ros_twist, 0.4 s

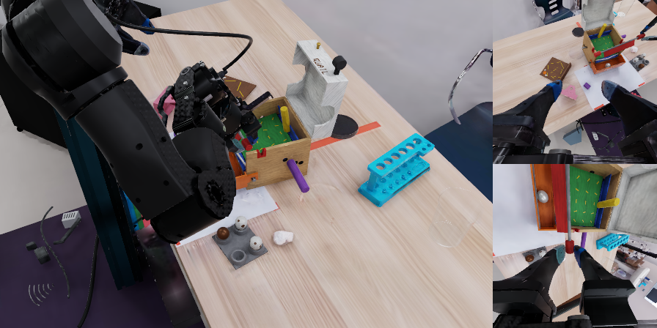R 252 -69 150, 45 16 -88, 89 -2 45, 14. L 172 212 219, 74 -36 -57, -44 -90 1, 66. Camera -18 -644 771, 29 62 -73, 91 -43 0

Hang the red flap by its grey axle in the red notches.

right_twist: {linear: {x: 0.050, y: 0.005, z: -0.003}, angular: {x: 0.00, y: -0.13, z: -0.06}}
right_gripper: {position: 0.000}
left_twist: {linear: {x: 0.000, y: 0.000, z: 0.000}, angular: {x: 0.00, y: 0.00, z: 0.00}}
left_gripper: {position: 0.067}
